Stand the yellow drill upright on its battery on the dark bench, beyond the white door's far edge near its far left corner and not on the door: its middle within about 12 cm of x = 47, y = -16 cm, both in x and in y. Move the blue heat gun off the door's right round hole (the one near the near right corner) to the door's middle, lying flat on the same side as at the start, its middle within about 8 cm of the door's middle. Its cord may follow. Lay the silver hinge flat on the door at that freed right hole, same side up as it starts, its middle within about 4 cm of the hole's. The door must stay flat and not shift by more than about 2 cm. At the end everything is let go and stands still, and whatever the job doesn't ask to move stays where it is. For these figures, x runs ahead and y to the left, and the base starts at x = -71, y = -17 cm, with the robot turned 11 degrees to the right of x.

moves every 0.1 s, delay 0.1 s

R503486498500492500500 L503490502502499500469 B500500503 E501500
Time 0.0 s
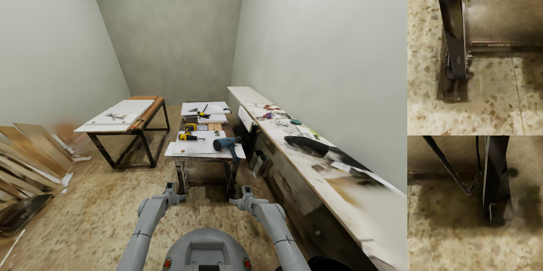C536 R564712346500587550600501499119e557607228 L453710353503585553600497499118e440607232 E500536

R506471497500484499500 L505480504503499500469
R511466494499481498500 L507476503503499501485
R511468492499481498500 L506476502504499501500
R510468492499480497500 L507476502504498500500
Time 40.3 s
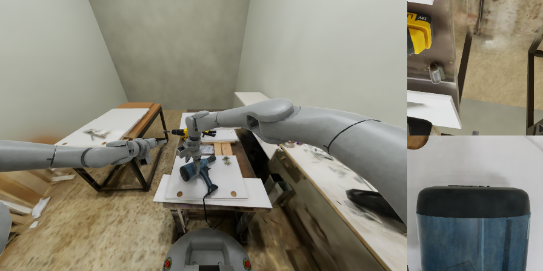C536 R480654371490600499438495578111e550548317 L422623401502554584401515493098e383518280 E500536

hold
hold
R500488499
R500475499
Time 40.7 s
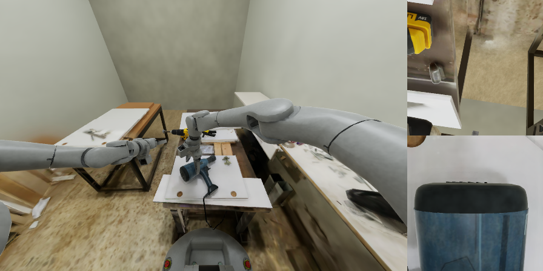C536 R480653370490600498438495578111e551546318 L422623401502554584401515493098e383518280 E500536

R501461502
R502454503
R502461505501501500460
R502472505501501500460e505475503
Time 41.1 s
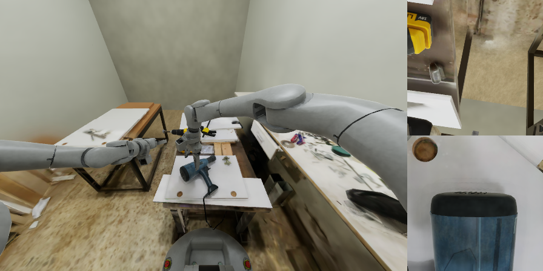C536 R480638370490599498438495578092e553538320 L422623401502554584401515493098e383518280 E500536

R502486503501501500460e503483502
R500492504502500500476
R500498501501500500484
R501499502
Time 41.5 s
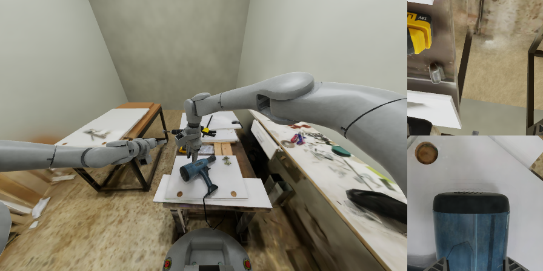C536 R480634370490599499438495578041e554533320 L422623401502554584401515493098e383518280 E500536

R501499502
R502499503
R502500502
R501500502
R501500502
R501499502
R501499502
R501499502
R501499502
R501500502
R501500502
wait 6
R499500500500500501500e501500500
R495499501499502503500e503500500
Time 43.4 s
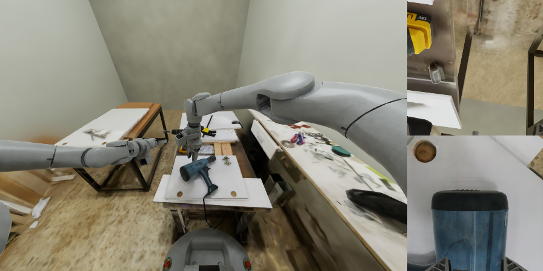C536 R480634371490599500439494579042e555533320 L422623401502554584401515493098e383518280 E500536

R490499503499505507500e507500501
R485497507499508510500e511500501
R483496510499512512500e515500501
R482493515499515514500e518500501
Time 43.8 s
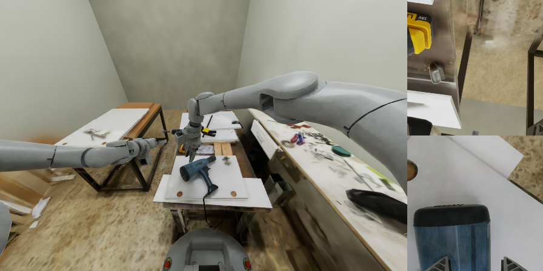C536 R474633374477597500449488585042e558533320 L422623401502554584401515493098e383518280 E500536

R484490519499518516500e522499501
R487488525499521517500e525499500
R495486532499524516500e526499499
R504484538499527515500e528499498
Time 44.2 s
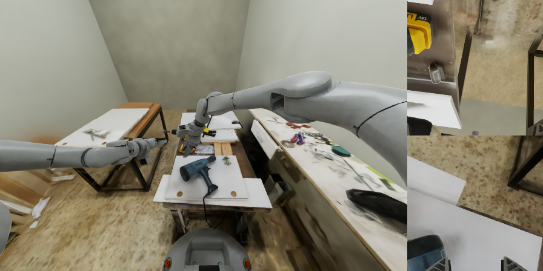C536 R467629383455589509480480596042e566533320 L422623401502554584401515493098e383518280 E500536

R514485541499529514500e529499497
R525487542498531513500e531499496
R538491541497532511500e531499494
R550496537496533508500e531500493
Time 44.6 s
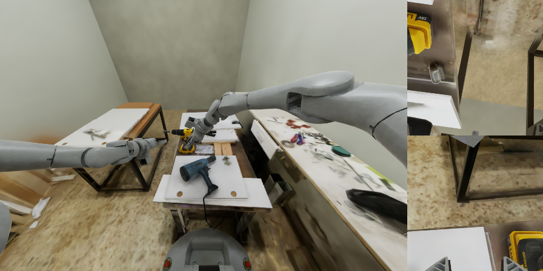C536 R475624400447580529527484595042e577533319 L422623401502554584401515493098e383518280 E500536

R559502530495533505500e530500492
R565507521493532503500e529500490
R570511510492530501500e528500489
R571513500491528499500e528500488
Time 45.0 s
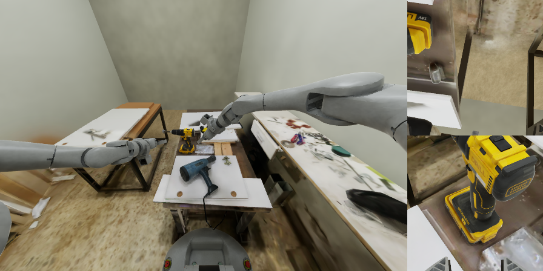C536 R500627408460581543567494574042e589533315 L422623401502554584401515493098e383518280 E500536

R570515489490526498500e526501488
R566515480489524497500e524501487
R561514473489521496500e522501487
R554512469489518496500e520501488
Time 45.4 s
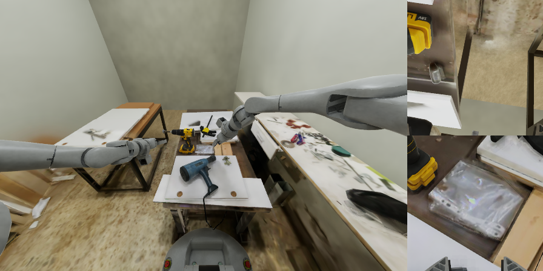C536 R527634401479589541589500546042e598534310 L422623401502554584401515493098e383518280 E500536

R548510466489515496500e518501488
R540508467490512496500e516500489
R532506470492509497500e513500490
R525503475493507497500e511500491
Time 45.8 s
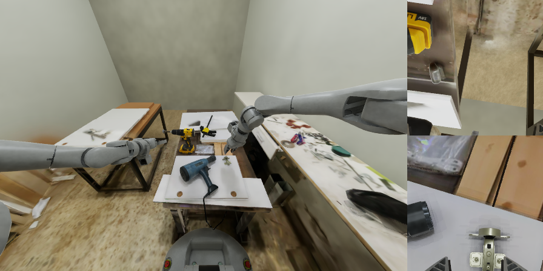C536 R543638387491595530596500529042e604534307 L422623401502554584401515493098e383518280 E500536

R519502480495505498500e508500493
R509500489497503499500e506500495
R504500495e503500498
hold
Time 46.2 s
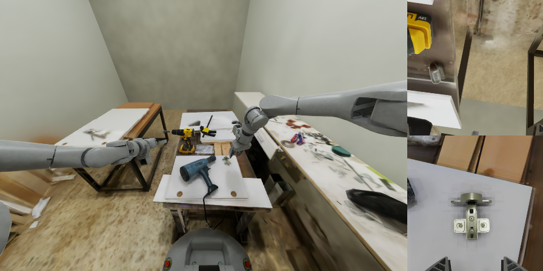C536 R548638382494597525597499524042e606534305 L422623401502554584401515493098e383518280 E500536

hold
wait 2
R498510505e496505502
R494535515e484515510
R490555521500498500500e473525515
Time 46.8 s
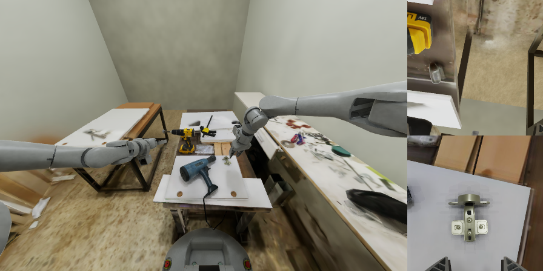C536 R548643385494596526597499524042e604536306 L422623401502554584401515493098e383518280 E500536

R491550515500497500500e475523512
R493527505e487513505
R496509501
R498502501
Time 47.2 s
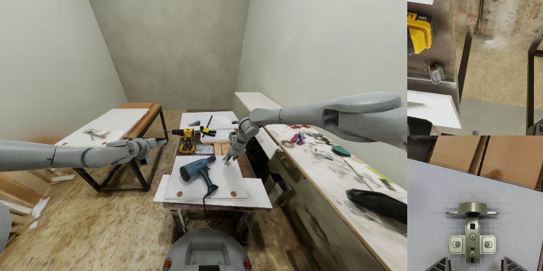C536 R546656388494597525596499526042e598542309 L422623401502554584401515493098e383518280 E500536

R498501502
R498501502
R498500502
R498500502
R498500502
R498500502
R498501502
R499501502
R499500501
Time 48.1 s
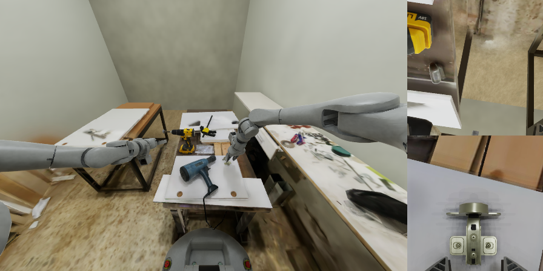C536 R546656389494597525596499526042e598542310 L422623401502554584401515493098e383518280 E500536

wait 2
R498505503
R498510507
R497513508
R497514507
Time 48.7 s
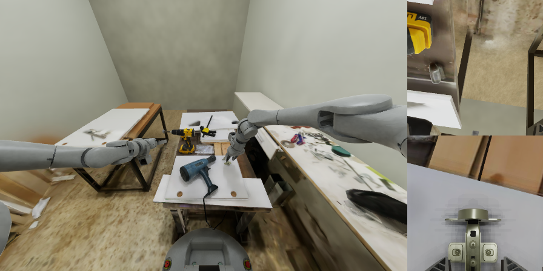C536 R546658392494596526597499526042e595544311 L422623401502554584401515493098e383518280 E500536

R497514506500501500500
R498512505
R498511504
R499511503
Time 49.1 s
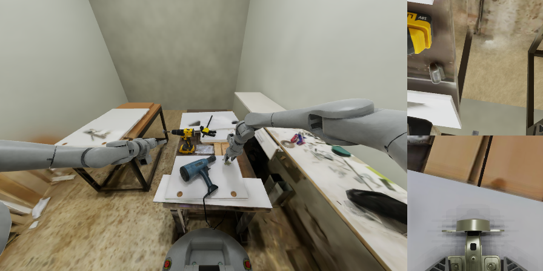C536 R545663394494596526597500525042e592547312 L422623401502554584401515493098e383518280 E500536

R500510501
R500508500
R500506500
R501504500
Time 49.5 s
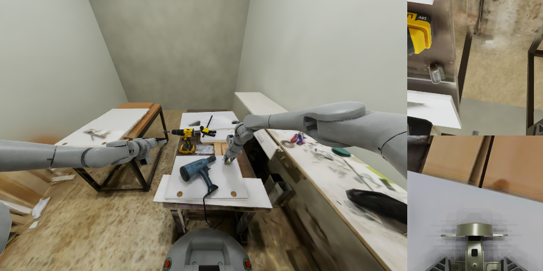C536 R544665395494596526597500525042e590548312 L422623401502554584401515493098e383518280 E500536

R501503499500500500460
R501502499500500500460
R501502499499500500479
R502502499499500500487
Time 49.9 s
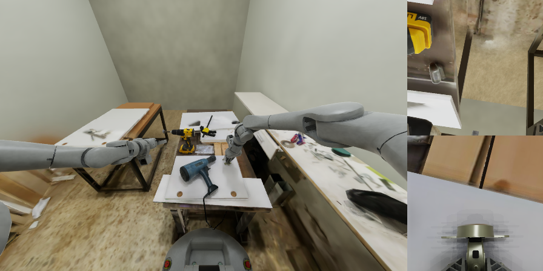C536 R544665395493596526597500525014e590549312 L422623401502554584401515493098e383518280 E500536

R502502497499500499487
R501502496500499499487
R501495496
R503487498
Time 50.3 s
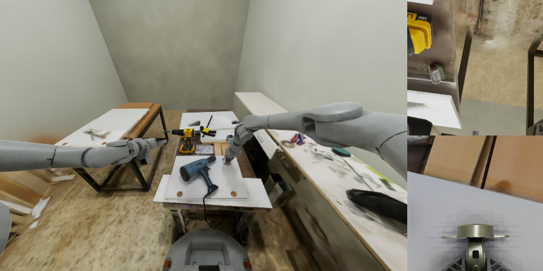C536 R544665395493596526597500526014e590548312 L422623401502554584401515493098e383518280 E500536

R503473500
R502464501
R501474502
R502489501
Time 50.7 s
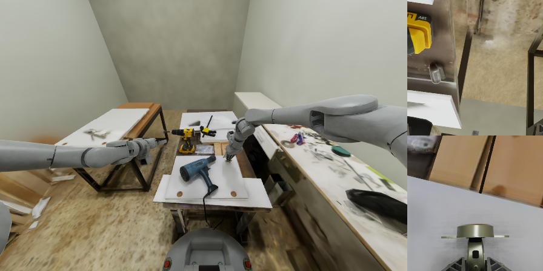C536 R544656395494596526597499526014e592544312 L422623401502554584401515493098e383518280 E500536

R501497499
R501498499
R501498499
R501498499
R501498499
hold
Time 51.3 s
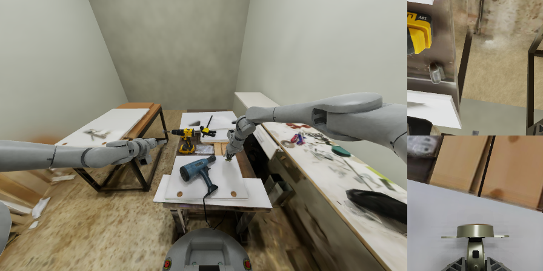C536 R544655395494596526597499526014e593543312 L422623401502554584401515493098e383518280 E500536

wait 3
R500500501500499500490e499499500
R500499503503495498490e501494500
R500498506506489496490e504487500
R495495508509483496490e506480500
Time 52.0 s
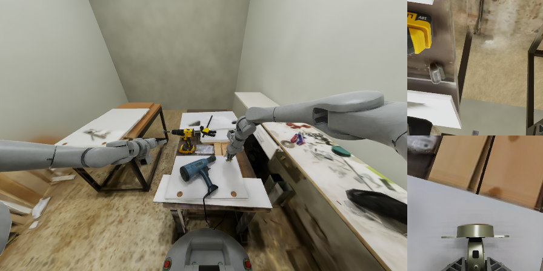C536 R545656394495596528594495533014e594540312 L422623401502554584401515493098e383518280 E500536

R492493505510478496490e508475499
R488492496508473496490e510470497
R487494483506470497490e511467495
R486497467503468498490e512464493
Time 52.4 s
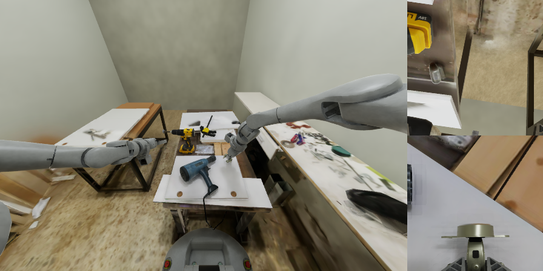C536 R544656390490593534576485564014e598529310 L422623401502554584401515493098e383518280 E500536

R487499450499467499490e512464491
R491500436496468500490e512464489
R496500426493471501490e512466487
R499498424492474502490e510470487
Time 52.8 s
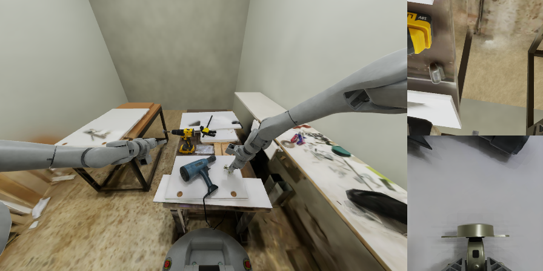C536 R543659364479596521540489591014e603517307 L422623401502554584401515493098e383518280 E500536

R501497430491479502490e508475488
R501495444492484502490e505482491
R500495466496491501490e503488494
R498497487499496501490e501495497
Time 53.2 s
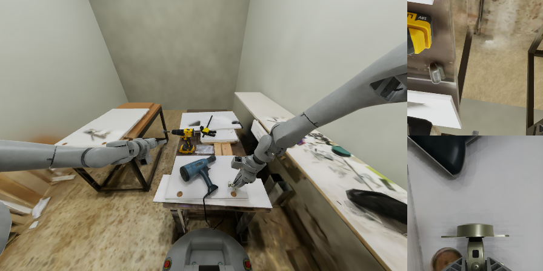C536 R545658340475597505519500598014e606509303 L422623401502554584401515493098e383518280 E500536

R498499498
hold
hold
hold
